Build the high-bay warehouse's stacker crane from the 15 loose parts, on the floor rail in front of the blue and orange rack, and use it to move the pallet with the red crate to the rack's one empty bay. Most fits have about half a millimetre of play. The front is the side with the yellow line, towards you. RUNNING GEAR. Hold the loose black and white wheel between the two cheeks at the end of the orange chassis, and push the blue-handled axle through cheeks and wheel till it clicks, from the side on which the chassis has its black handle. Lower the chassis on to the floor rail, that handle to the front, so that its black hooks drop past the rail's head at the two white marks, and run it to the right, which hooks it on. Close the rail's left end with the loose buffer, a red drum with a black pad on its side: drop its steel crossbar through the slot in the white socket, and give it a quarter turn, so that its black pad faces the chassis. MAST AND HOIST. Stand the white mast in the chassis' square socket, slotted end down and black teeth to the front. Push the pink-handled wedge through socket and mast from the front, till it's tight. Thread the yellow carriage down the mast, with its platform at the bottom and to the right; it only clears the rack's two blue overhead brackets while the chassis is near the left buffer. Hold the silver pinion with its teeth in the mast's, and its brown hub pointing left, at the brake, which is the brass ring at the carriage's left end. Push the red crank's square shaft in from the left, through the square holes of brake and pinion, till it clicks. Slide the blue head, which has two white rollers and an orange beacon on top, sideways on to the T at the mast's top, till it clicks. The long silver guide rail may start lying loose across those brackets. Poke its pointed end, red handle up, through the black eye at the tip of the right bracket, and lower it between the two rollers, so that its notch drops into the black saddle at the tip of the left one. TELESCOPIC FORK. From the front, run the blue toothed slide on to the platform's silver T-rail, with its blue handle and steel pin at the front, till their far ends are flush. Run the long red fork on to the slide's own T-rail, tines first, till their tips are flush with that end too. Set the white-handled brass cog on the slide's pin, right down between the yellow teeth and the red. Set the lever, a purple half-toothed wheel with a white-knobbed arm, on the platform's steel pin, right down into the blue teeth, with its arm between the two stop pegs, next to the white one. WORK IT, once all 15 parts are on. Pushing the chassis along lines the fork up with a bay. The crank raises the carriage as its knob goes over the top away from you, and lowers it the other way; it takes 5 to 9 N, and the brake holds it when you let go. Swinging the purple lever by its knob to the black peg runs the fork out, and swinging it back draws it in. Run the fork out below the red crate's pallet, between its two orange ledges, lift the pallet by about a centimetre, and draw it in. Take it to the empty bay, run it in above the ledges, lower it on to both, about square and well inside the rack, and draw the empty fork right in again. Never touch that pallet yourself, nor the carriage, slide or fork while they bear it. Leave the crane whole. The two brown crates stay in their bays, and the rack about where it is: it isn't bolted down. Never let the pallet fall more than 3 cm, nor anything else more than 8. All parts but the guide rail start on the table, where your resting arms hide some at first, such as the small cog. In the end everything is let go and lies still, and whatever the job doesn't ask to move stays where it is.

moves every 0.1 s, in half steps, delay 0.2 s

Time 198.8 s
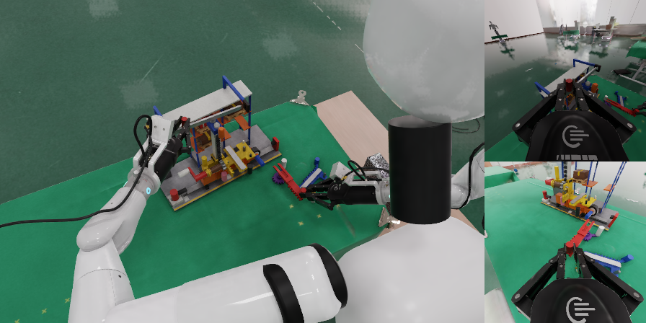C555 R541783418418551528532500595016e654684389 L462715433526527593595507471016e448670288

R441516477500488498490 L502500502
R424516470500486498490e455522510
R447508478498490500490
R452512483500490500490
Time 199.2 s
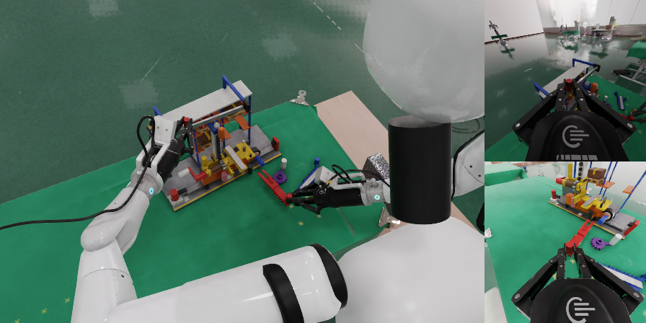C555 R530786414417552521524500597016e646686392 L463716434526526593596507471016e448671288

R443522479500488498490
R434520471500486498490
R457528480500492498490
R483542491
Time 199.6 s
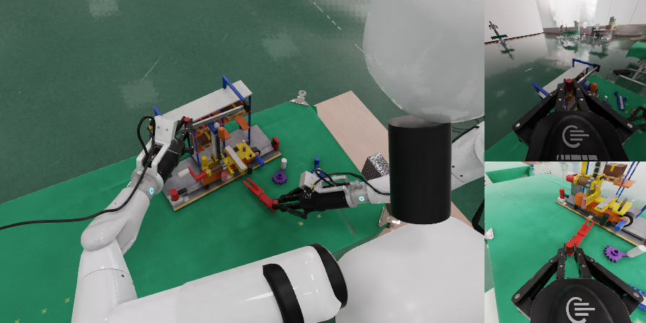C555 R520789410416552515518500598016e638690393 L463716434526526593595507471016e448671288

R498538489
R496522487
R496506491
R497504493
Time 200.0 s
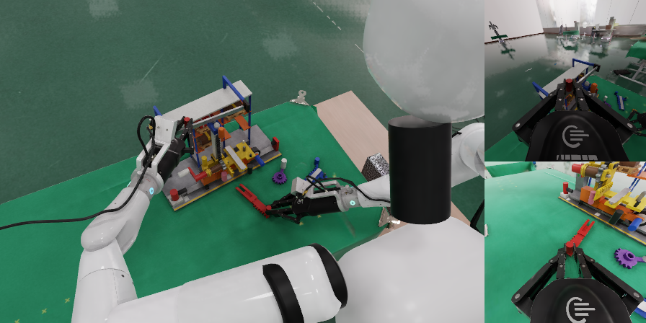C555 R517795409416553514516500599016e632693393 L463716434526526593595507471016e448671288

R499504494500498500514
R499502494500498500512
R499502494500498500510
R499500496
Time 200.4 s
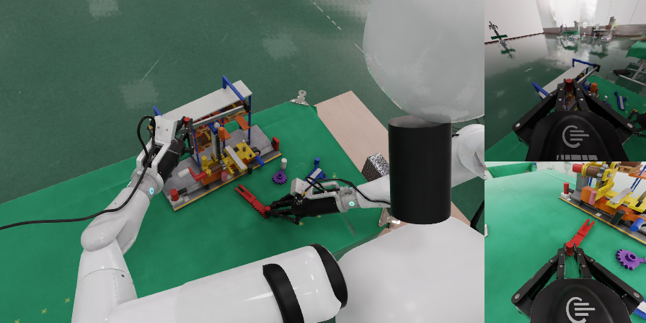C555 R516795409416553513516500599021e631694393 L463716434526526593595507471016e448671288

hold
hold
hold
R511494498
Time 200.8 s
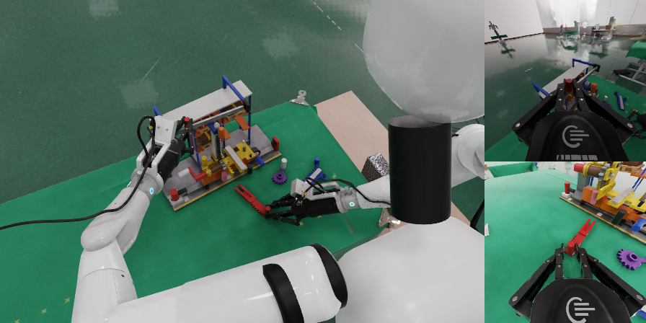C555 R516796409416553513515500599026e631694393 L463716434526526593595507471016e448671288

R521486496
R518490499
R516490503
R514488501
R516488501
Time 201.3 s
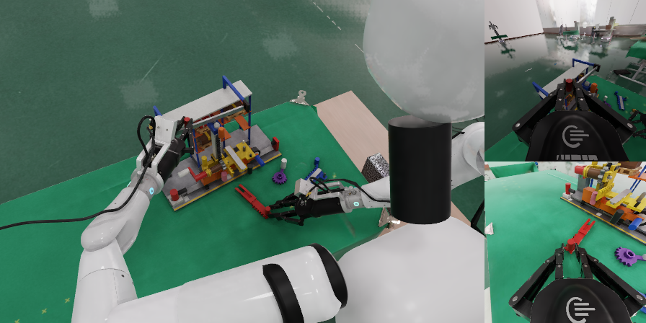C555 R519794408416553512515500599026e634692393 L463716434526526593595507471016e448671288

R516490503
R514488503
R512488502
R512490500
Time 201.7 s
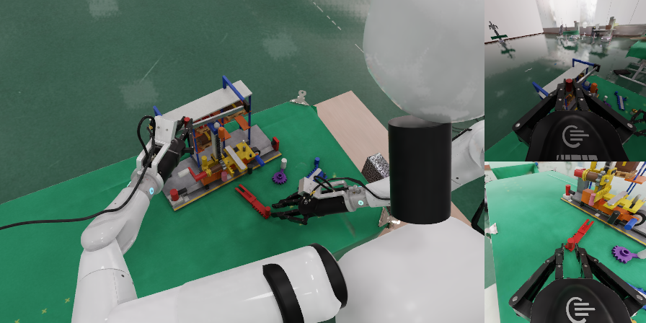C555 R521791407416553512515500599026e637690394 L463716434526526593595507471016e448671288

R510494502
R506498503
hold
hold
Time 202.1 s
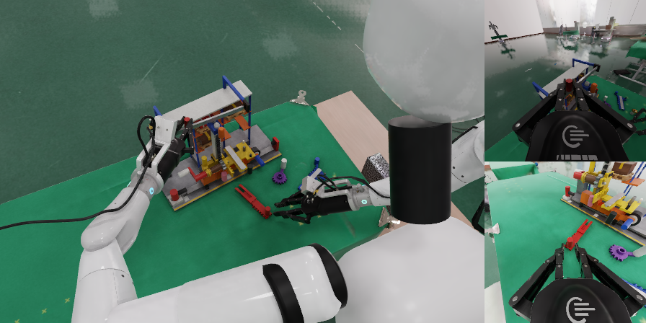C555 R523790407416553513515500599026e639689394 L463716434526526593595507471016e448672288

hold
L506500503
L509500506
L511502506
L507502503
L506502503
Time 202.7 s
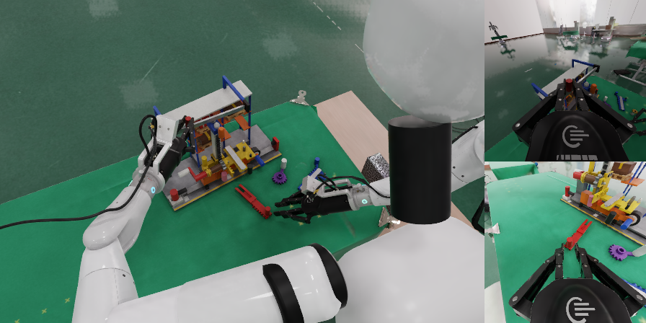C555 R523790407416553513515500599026e639689394 L464716435526526593595507471016e448672289

L506502503
L509502506
L513502507
L515502507
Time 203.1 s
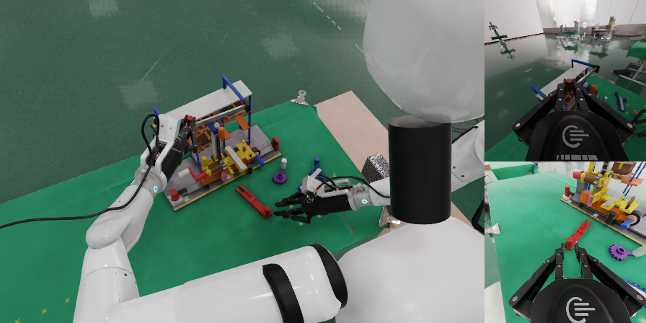C555 R523790407416553513515500599026e639689394 L465716435526526593595507471016e448672289

L515504507
L515504509
L515504509
L509502504
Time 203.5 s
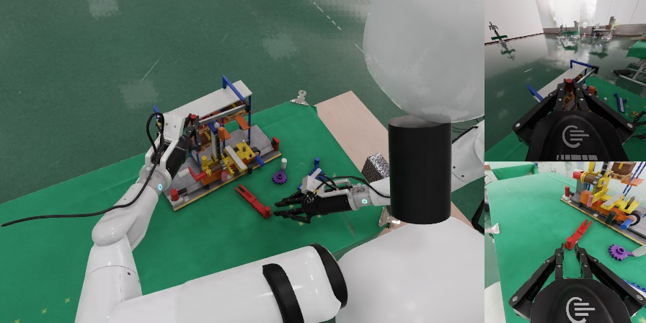C555 R523790407416553513515500599026e639689394 L468717437526526593595507471016e449673290

L504500501
hold
hold
hold
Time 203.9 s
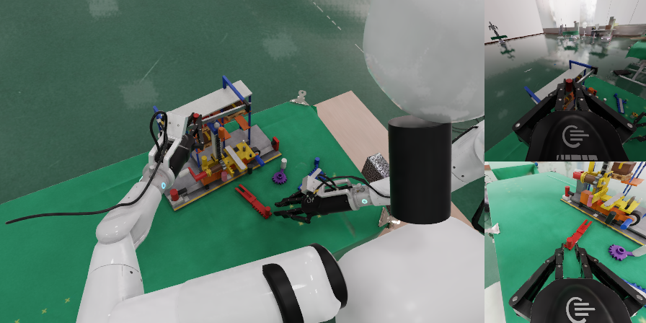C555 R523790407416553513515500599026e639689394 L469717438526526593595507471016e449673290

L500504498
L500504498
L500506498501500496490
L500506498
L500506498503500496490
L502504498503500496490
L502506498501500494490
L502504498503500494490
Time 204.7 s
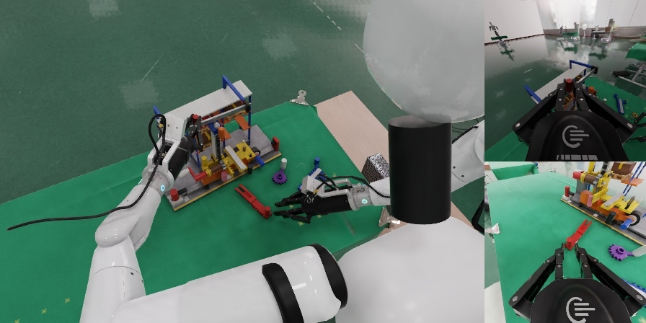C555 R523790407416553513515500599026e639689394 L469718437527525593596506471016e450675290

L502504498
L502506498503500496490
L502506500503500496490
L502508500501500494490
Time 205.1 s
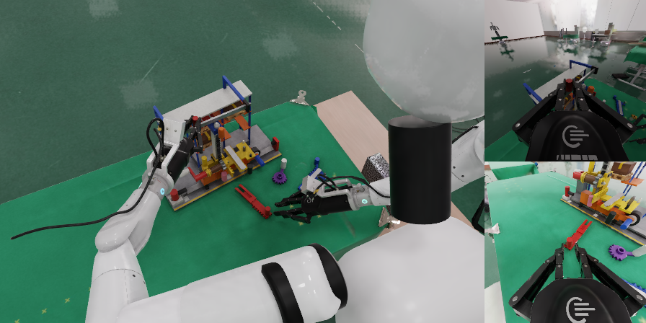C555 R523790407416553513515500599026e639689394 L468719437527522594596504471016e451678290

L502506500501500494490
L500506498503500494490
L500508498
L502510498503500494490
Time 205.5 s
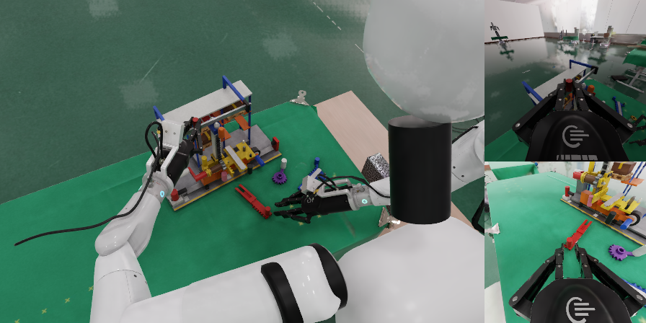C555 R523790407416553513515500599026e639689394 L468720437528521594596502471016e453680291

L502508500
L502510498503500494490
L502506498
L502504498
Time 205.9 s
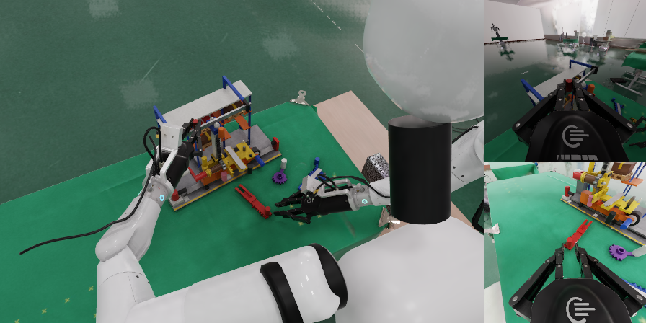C555 R523790407416553513515500599026e639689394 L468721437528518594596500472016e454683292

L502506498
L502506498
L502506498
L500506498
L500500500
hold
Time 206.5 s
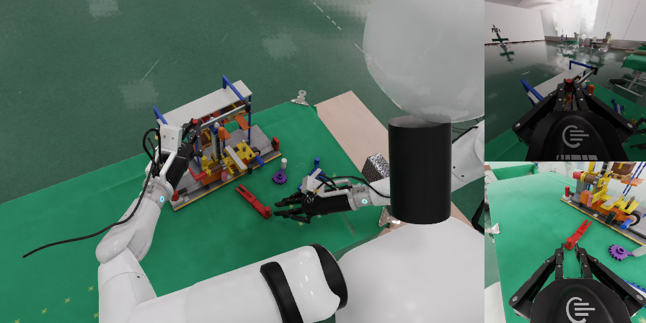C555 R523790407416553513515500599026e639689394 L468721437528516595596499472016e455684293

hold
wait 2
R500498524505494487508 L500500500500500500514
R499496551509488471508 L500500500500500500512
R495482580512486468506 L493496474502500500510
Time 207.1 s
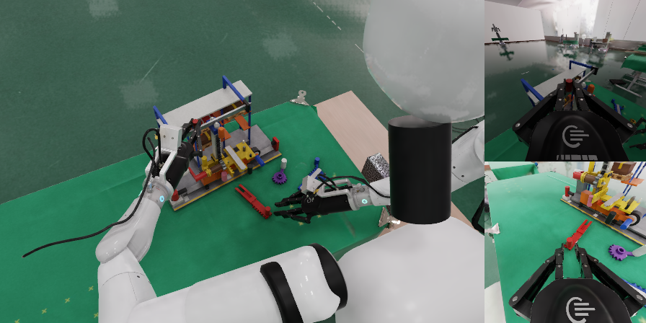C555 R523790407417554512514499599028e639688395 L468721437528517594596499472016e455684292

R499482581510488467500 L485490450
R503490551508492479500e486474522 L485492461
R499488536507492485500 L514488466503502496510
R513500531504492478500 L542486461507504495510
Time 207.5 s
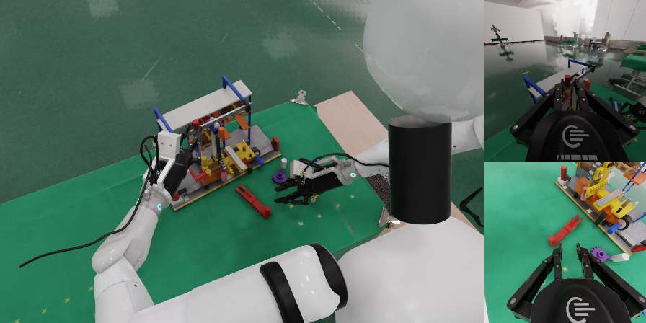C555 R523788421429570510504490599034e636678403 L467721431529517594596499471026e455683288

R509490550508490477500 L552490451507506493507
R499488538507492487500 L530492471505502495500
R507494530505494485500 L529502475504500491500
R518496532506492479500 L542510471503498486500
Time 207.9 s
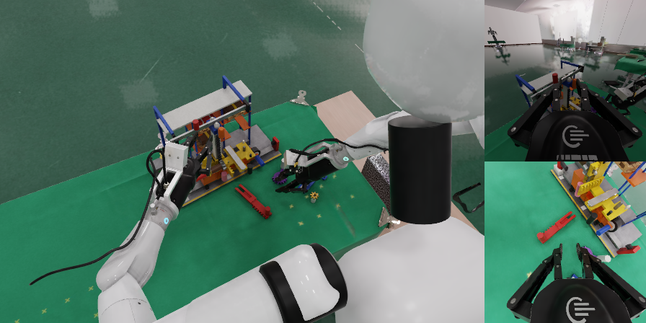C555 R525787428438578509497486599034e631672407 L475720423532512594595497468036e457684281

R517486548510488478500 L560518462503498482500
R508490532507494487500 L534506480502498488500e531526477
R514494525505494487500 L528524493498498487500
R528498526506490481500 L535538500498500487500
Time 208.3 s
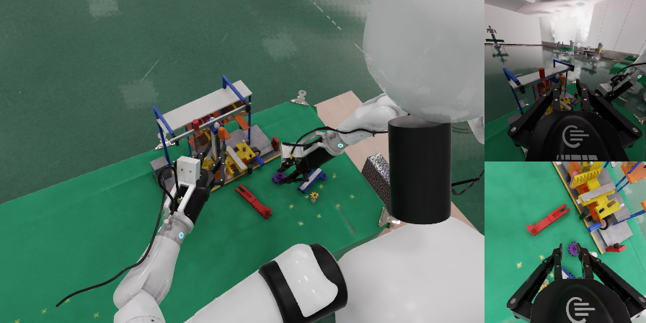C555 R528785435448585510490483598034e625666412 L484722417533508594594490468036e462688276

R527488542506492477500 L552558495495500483500
R515490527505494485500 L533536498498500489500
R518494524505492485500 L528536493498498491500
R532500524506490481500 L525548486498496491500
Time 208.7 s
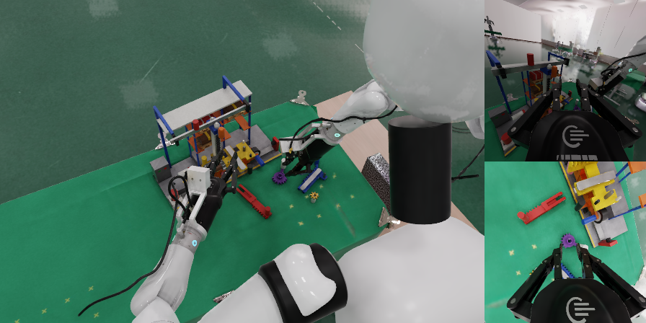C555 R532784441458590510483481597034e619661414 L491730416533507594593480469036e468694276

R534494535508490477500 L536560480496496489500
R520494522507494487500 L523538488497496493500
R523498519505494487500 L514538482498494498500
R535504521506490481500 L507550475496490501500
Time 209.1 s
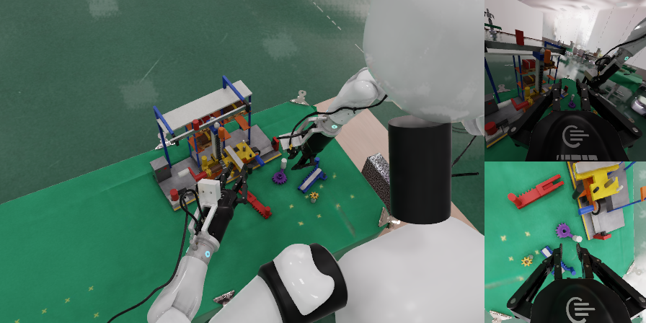C555 R538784446469594512475480595034e612657415 L498740413532508594592475471036e475699276

R538500527508490477500 L513566466494490501500
R521500516505494485500 L506540479496492499500
R525504517504486491500 L503542482495492503500e541516487
R535508519505478495500 L501554482494490509500e550518485
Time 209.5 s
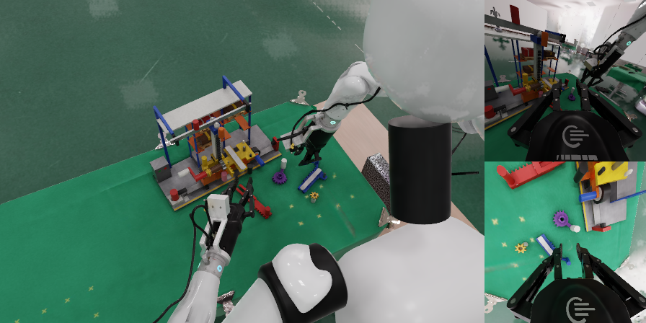C555 R544784450480597514468480593034e607655415 L501750408528511595594475476036e482702272

R545512519505478497500 L509574473492488511500
R530510512503486496500 L505550483495492505500
R527512509503486496500 L508548489493494505500
R529514509505478497500 L510556492492494513500
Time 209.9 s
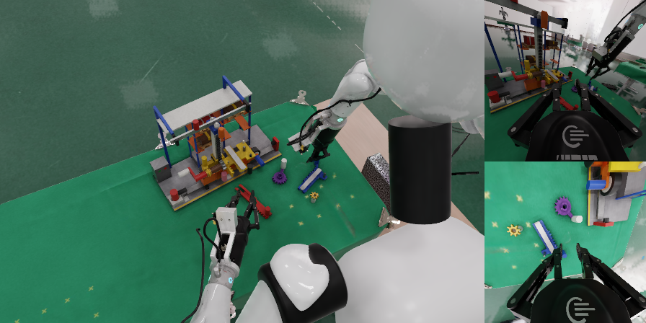C555 R551785453482597515454478586034e610655415 L502761404521516596596479482036e490705270

R543520512505478497500 L519572487489494514500
R529514507502486498500 L512548492493496507500
R525514507502486498500 L515546497493496507500
R525514509503480496500 L522556500492498513500
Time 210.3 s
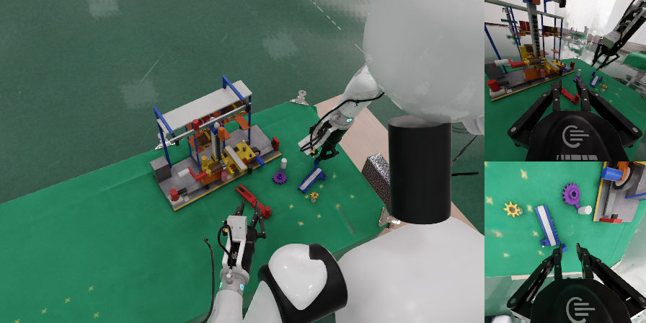C555 R557788455482597515442477578034e614657415 L505771402517523596598485486036e497707270

R535518509503480494500 L533566498487498514500
R526512505503486496500 L520546500490498508500
R512506502505476497500 L518534501495500507500
R502502500507466495500 L518534501495502507500
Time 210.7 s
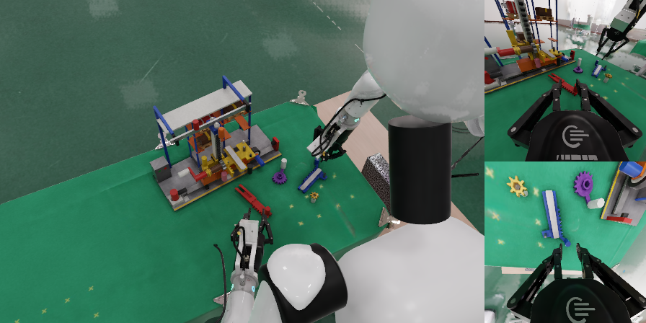C555 R562790456483597515431477569034e616658414 L510782402514530594599492487036e502709271

R498502500505470495500 L520532502495502507500
R500502500505474495500 L516524503495500505500
R500502500503480496500 L512520502495500503500
R500502498502484498500 L510516502e497502506
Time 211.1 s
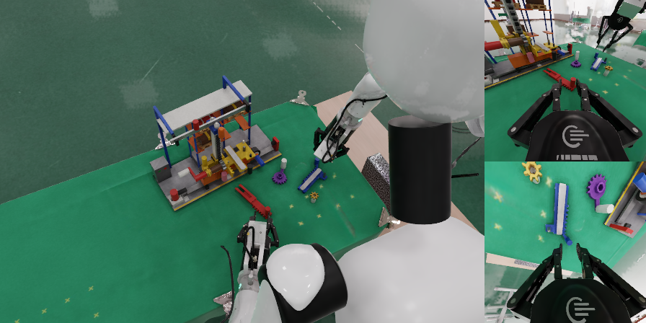C555 R563790457483597515418477552034e617659414 L514788402514534593599497486036e505710272

R500502500502488498500 L508514501497500504500
R500502498503486496500 L502514500
R500502500503486496500 L502512500497500504500
R500502500503486496500 L506514501
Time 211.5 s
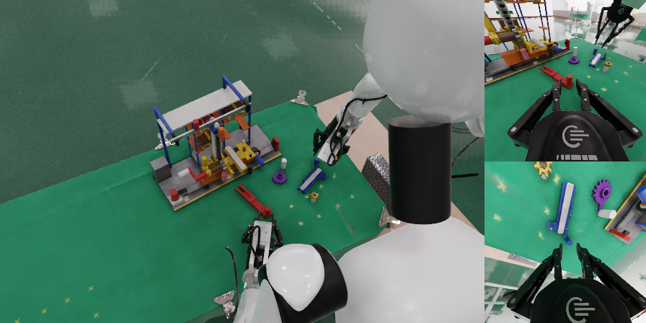C555 R563790456483597515412478542034e617659414 L517791402514536592599499486036e506711273

R502502502502490498500 L504508503
R502502500510450492500
R502502500517408485500 L498498502
R502502498519396483500 Le488498498
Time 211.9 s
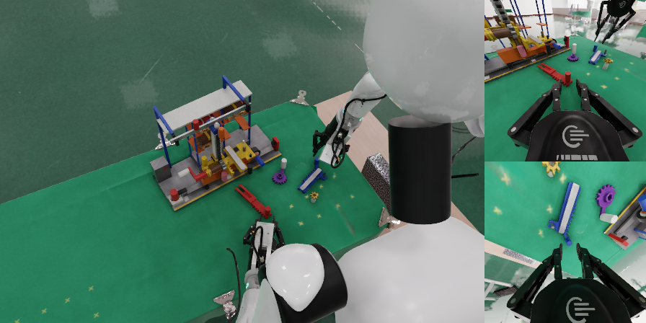C555 R562790456483597515406479528034e617659414 L518793402514538592599500485036e507711274

R502502500519396483500 Le488498498
R504502501520396481500 L494502501
R502502500520398481500 L496502499
R500502500512442490500
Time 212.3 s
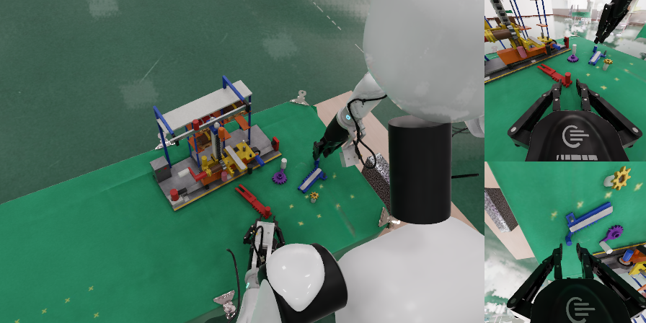C555 R563790456483597516412492453034e617659414 L518793402514537592599500485036e506711274

R500502498502486498500
hold
hold
hold
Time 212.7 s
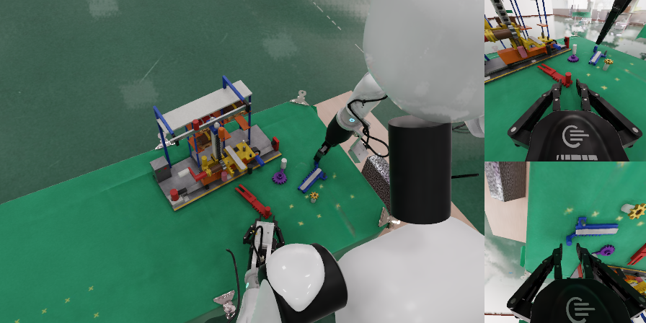C555 R563790456483597517434501425034e617659414 L518793402514537592599500486036e506711274

hold
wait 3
R495522503 L504508521
R491544506 L508518542
R487546502 L512512547
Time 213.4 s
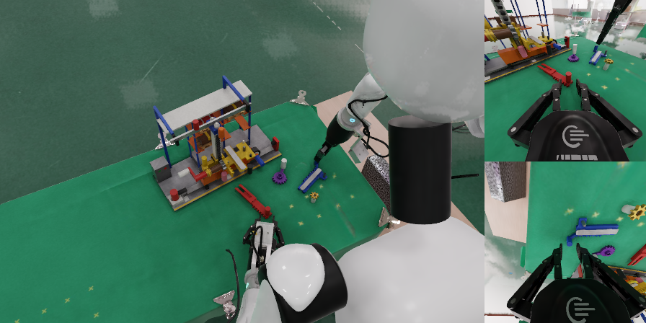C555 R563791457483597517434501425034e617660414 L518794402513538592599500486036e506711275

R486536497 L513506537
R490516500500500500466 L509502518500502500464
R494506497500500500466 L507498507502502500464
R500502500500500500477 L504498501500500500476
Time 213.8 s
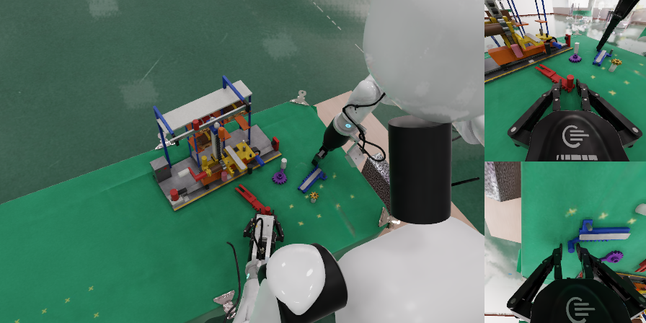C555 R562799458483597517434501425029e613666412 L518796409513538592599500486030e507713283

R504502499500498500483 L502500500500500500485
R504502499500500498483 L502500498500500500485
R504502499500500498483 L502500498500500500485
R502492498 L502488500
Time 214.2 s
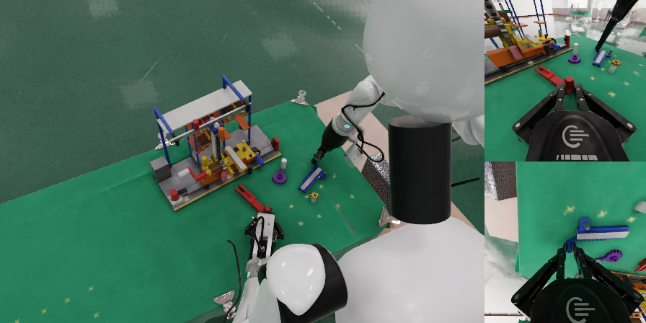C555 R561799458483597517433501425018e612666412 L519796410514538592599500485016e507713283

R502480498 L502476500
R504458501 L500454500
R501440504500500500486 L500440498
R498456510502500502486 L500458498
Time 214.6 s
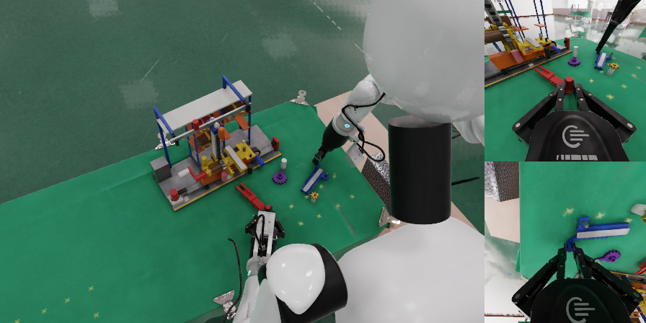C555 R562797457484597516434501425015e613664413 L519793410513538592599500486016e506713280

R496482509502500502486 L501488496
L499504496
R496498499
R496498499
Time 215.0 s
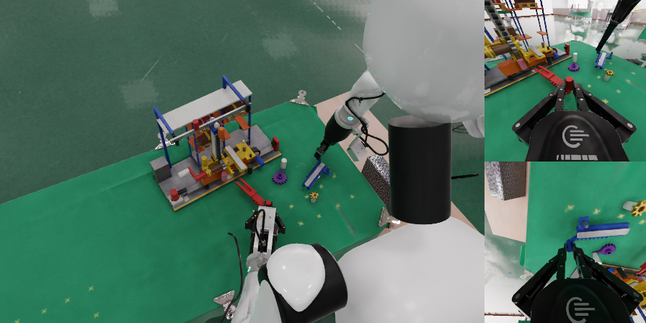C555 R562790458483597517434501425015e616660414 L519786410513538592599500486016e504711274

R496498499
R498498502
R496498501
R498498502
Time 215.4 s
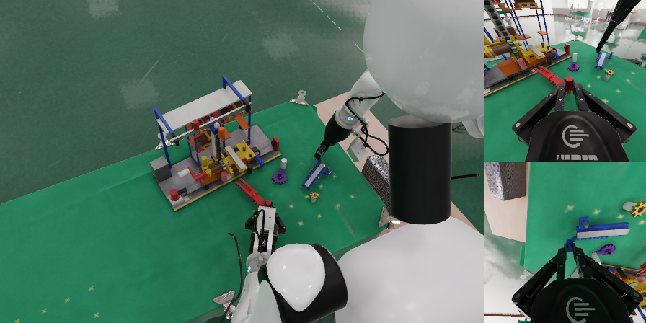C555 R562790457483597516434501425015e616659414 L519786410513538592599500485016e503710274

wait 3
R504490499500512500490 L505474485502508498490
R509484498500524500490 L507448471507514497490
R511482498500522498490 L503442464506516499490
R513482498500522498490 L505444462504516499490
R513482496500524498490 L507438463506518499490
R513484496500522498490 L505444462506518499490
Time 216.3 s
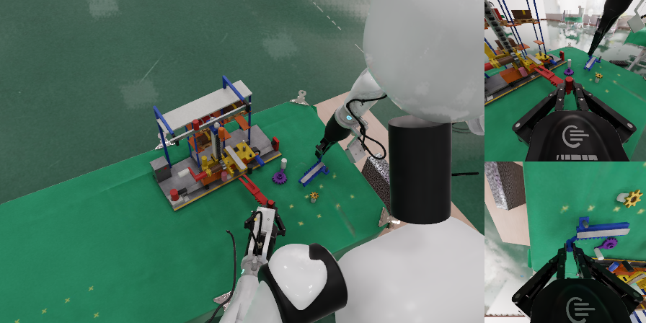C555 R563787457485597518423500437015e617656415 L520776405522534591597499476016e494706269

R515486495502524498490 L490450457504514499490
R516486493502526498490 L476452453503512496490
R514488492500520498490 L474462456500510498490
R513488494500522498490 L456478465498504500490
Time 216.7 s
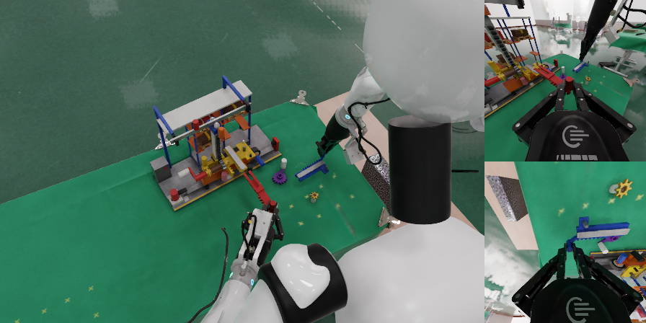C555 R565784455489597521412500453015e617653416 L520765397533530589594499465016e483698264

R514490490500526498490 L438490470494498501490
R512492488500522498490 L435500476494496501490
R512494488500522498490 L446512508493498505490e480488507
R513494486500524498490 L451524536491496506490
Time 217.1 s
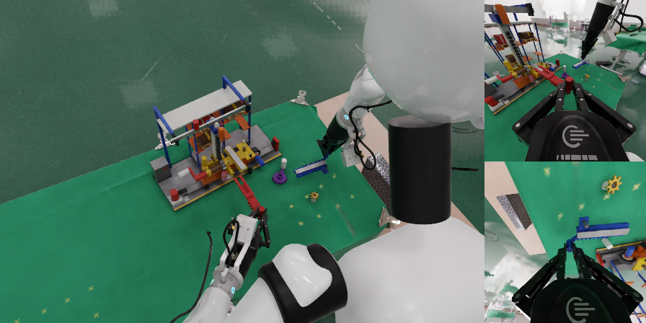C555 R567782454493597523405501470015e616650416 L511761390535532588593498463016e474691261

R513496486500522498490 L448522549494496511490
R515496483500528498490 L473514525497498506490
R519498477500534498490 L491508506
R517502473500534498490 L500506498
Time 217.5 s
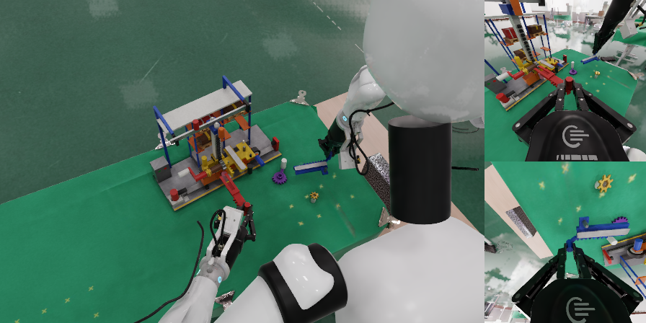C555 R569781451498597523401501489015e614649416 L502764396532537587594500465016e470690265

R517504473500536498490
R518506471500536498490
R516508468500536498490
R514510468500536500490
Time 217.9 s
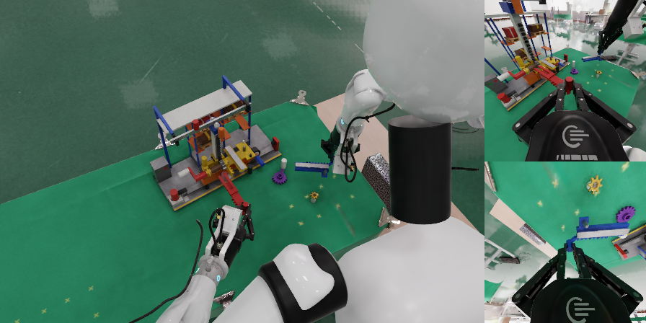C555 R572781446505597523402501517015e611650416 L502764396532538587594500465016e470690265

R514512468498536500490e488522498
R516512468498536498490
R516512470500536498490
R511514472500536498490
